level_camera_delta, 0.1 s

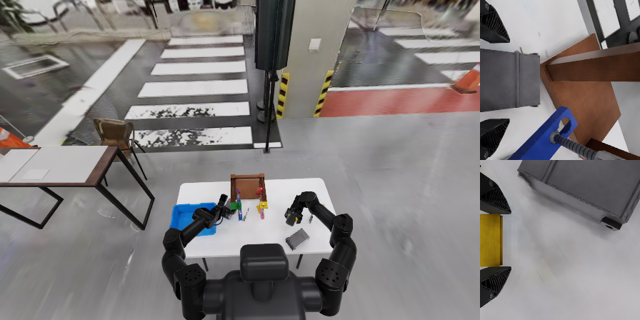R 327 1330 576, 1 100 0, -86 0 52, 66. L -114 1321 686, 34 70 62, 88 0 -48, 90. Camera 1376, -2 76 65, 100 3 0

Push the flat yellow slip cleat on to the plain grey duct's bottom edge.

R500500500500500500460 L501514504500500500501
